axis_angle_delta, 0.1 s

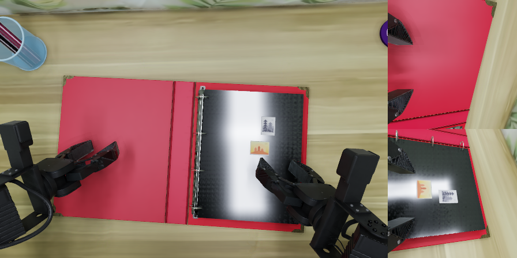R 272 -154 59, 46 31 -83, -6 -93 -37, 70. L 310 221 33, 43 -40 -81, -5 -90 42, 71. Camera 308 -8 720, 6 4 -100, 0 -100 -4

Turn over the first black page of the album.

right position: 0.0 0.0 -0.4; gripper: 7.0
left position: -0.1 0.0 -0.1; rotation: -0.27 0.93 -0.24 0.2; gripper: 7.0
